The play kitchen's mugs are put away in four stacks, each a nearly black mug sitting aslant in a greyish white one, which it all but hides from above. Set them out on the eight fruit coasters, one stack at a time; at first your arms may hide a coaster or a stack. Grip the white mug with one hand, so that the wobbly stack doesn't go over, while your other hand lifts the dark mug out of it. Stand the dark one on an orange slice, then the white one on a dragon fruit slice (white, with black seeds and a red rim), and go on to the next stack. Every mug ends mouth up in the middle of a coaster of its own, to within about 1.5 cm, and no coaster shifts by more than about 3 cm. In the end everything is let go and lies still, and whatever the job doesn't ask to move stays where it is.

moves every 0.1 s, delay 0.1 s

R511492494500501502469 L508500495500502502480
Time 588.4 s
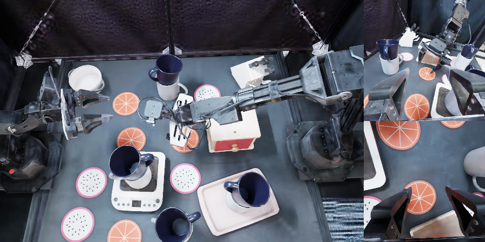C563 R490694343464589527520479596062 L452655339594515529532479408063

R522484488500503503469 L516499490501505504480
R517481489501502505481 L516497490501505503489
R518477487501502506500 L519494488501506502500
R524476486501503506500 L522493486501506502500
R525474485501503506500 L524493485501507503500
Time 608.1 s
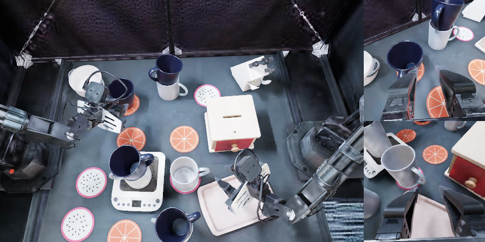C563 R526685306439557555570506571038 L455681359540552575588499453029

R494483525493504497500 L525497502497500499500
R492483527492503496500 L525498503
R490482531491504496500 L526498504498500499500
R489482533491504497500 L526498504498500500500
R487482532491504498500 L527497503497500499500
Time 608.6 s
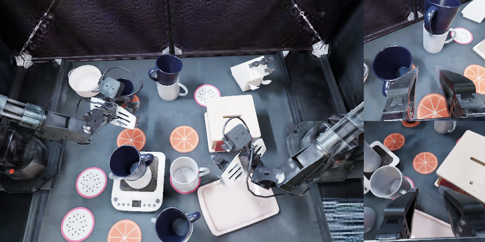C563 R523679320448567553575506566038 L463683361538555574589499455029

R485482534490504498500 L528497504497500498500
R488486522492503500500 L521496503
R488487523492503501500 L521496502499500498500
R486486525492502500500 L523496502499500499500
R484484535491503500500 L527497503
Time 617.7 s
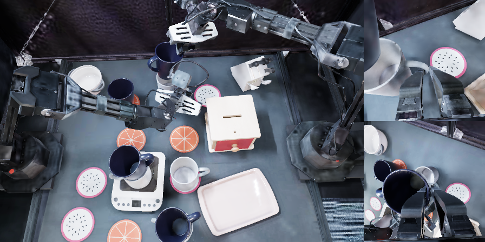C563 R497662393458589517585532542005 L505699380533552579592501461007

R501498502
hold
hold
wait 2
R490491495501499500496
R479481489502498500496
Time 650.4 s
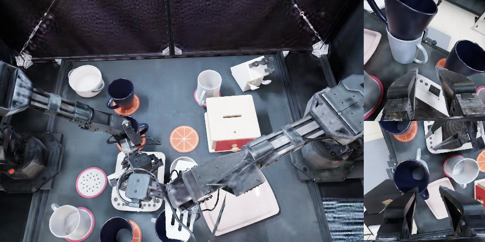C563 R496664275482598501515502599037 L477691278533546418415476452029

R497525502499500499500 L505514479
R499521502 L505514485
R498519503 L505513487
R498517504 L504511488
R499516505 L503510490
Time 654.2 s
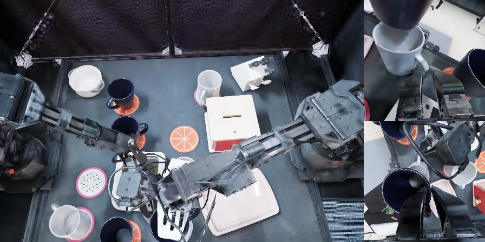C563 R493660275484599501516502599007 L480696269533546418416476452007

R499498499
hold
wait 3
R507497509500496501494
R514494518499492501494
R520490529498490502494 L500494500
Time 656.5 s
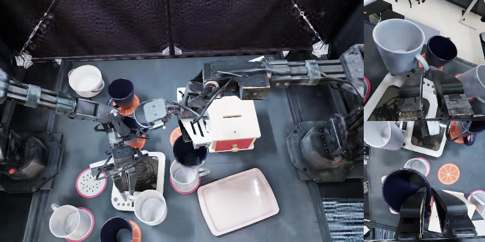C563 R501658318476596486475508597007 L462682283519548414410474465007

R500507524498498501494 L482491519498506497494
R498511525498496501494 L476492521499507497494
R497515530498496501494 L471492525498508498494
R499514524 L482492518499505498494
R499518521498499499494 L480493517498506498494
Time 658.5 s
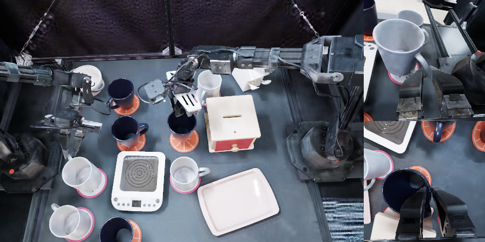C563 R494683347473594481458507591007 L416685312480549415403476509007

R504514498498501498494 L497504501497500500494
R504513498 L499505499497500501494
R504513498 L500507499497499500494
R505513498 L500508500
R505513498 L501508499
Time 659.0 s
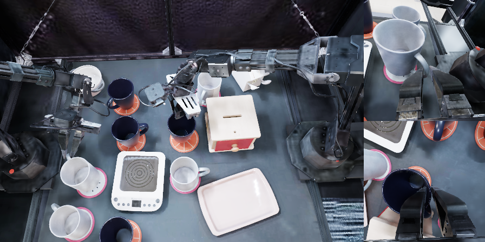C563 R494686347473594481459507591007 L415687312479549415404475510007

R504512497 L501508500
R505510498498501499494 L501505499
R505508497 L500502499
R504506499498501498494
R504505498498501498494
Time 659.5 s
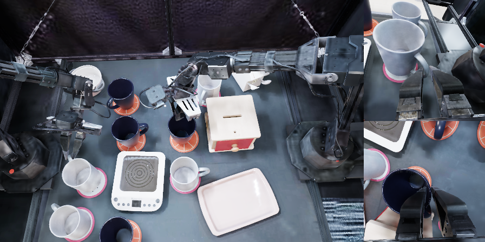C563 R494688347473594481458507591007 L415689312479548415404475510007

R504505498498501498494
R503503499
R503503500
R502503500
R502502501
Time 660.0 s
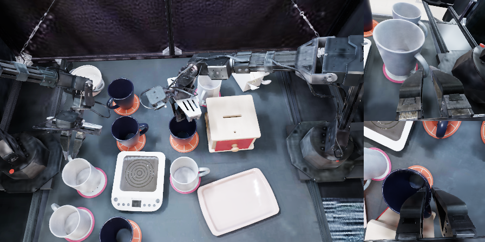C563 R495689346474594479459509591007 L415690312479547414404476510007

R501501500
R500500501
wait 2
R501501500 L500505500
R501504500 L501510500
R501503501 L501513500
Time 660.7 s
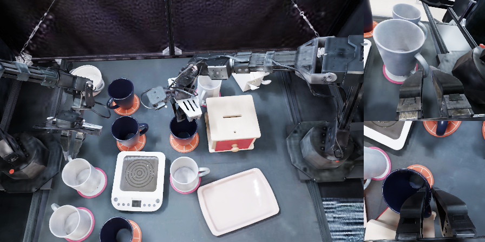C563 R495690347474594479459509591007 L415691312479546414404476510007

L501513501
R500501501500500500532 L500511500
R500501501500500500532 L500509500
R501499501500499500524 L499506500
R502499501500499500506 L500505500
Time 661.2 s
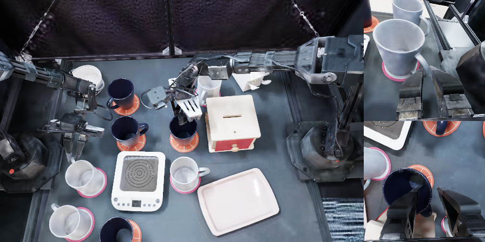C563 R495690347474594479460509591034 L415694312479546414404476510007

R503490502 L500503500
R505481503 L500502500
R506467505
R505455507
R503460507
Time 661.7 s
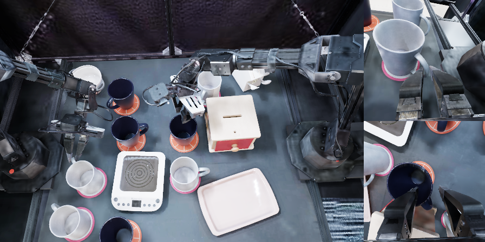C563 R498686347476594478459511591037 L415695312479546414403476510007

R503460506 L499501500501500500525
R503456505 L500501500501500500525
R503451505 L499501500501500500519
R502464504
R501464503 L500500501
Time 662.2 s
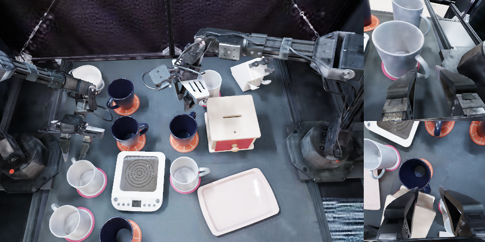C563 R500669349476594478459511590037 L415695312480546414403476510031

R501459503 L501500502
R501451503 L501500502
R501459503
R501474502 L502497507
R500486501 L503495513
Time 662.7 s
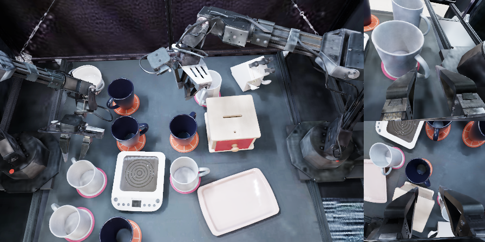C563 R500656350476594478459511590037 L415695312479546414404476510031

R500490501 L506493521
R500491502 L508492526
R500491501 L509491528
R499491501 L509491528
R500493501 L508481525
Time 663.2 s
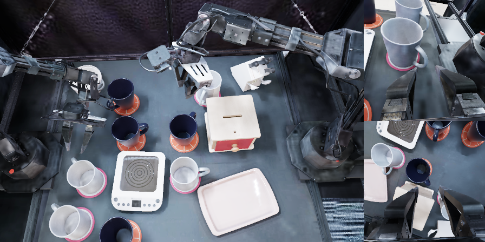C563 R500655350475594478459510591037 L417692322480547414403477510031

R500496501 L507472523
L506469519
L505470515
L504474511
L503478508
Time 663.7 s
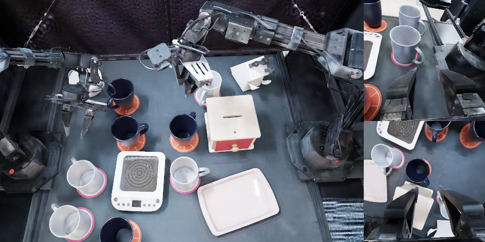C563 R500654350474594479459509591037 L418680329479546414404475510031

L503481506
L503484506
L503487505
L504489505
L504489505
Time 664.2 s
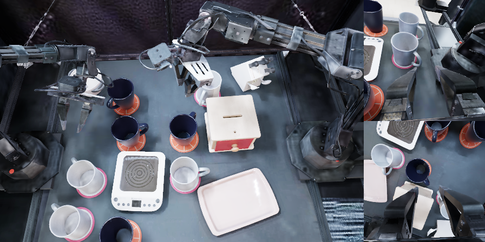C563 R500654350474594479459509591037 L418674330479546414404475511031

L504489505
L504489504
L503492504
L503495503
L503497504
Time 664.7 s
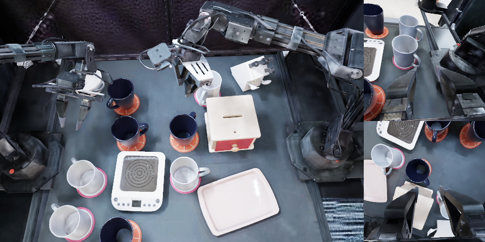C563 R500654350474594479459509591037 L419672330479546414404475511031

L503497503
L503497503
L502498502
L501499502
L501499501
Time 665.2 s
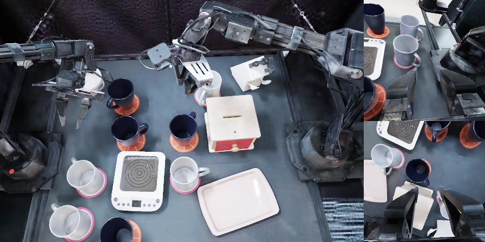C563 R500654350474594479459509591037 L419671331479547414404476510031

hold
hold
hold
hold
hold
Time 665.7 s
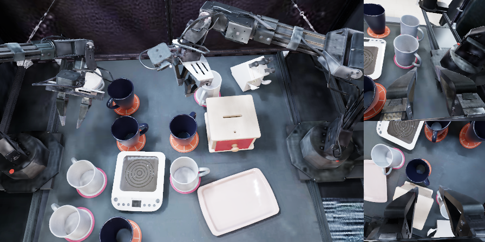C563 R500654350474594479459509591037 L419671331480547414403476510031

hold
hold
hold
hold
hold
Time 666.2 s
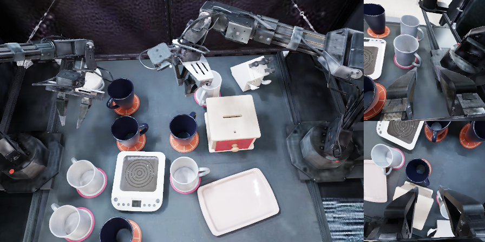C563 R500654350474594479459509591037 L419671331480547414403476510031

hold
hold
hold
hold
hold
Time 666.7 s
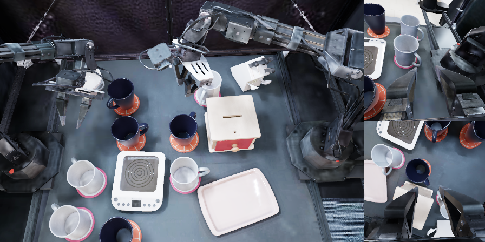C563 R500654350474594479459509591037 L419671331480547414403476510031

done
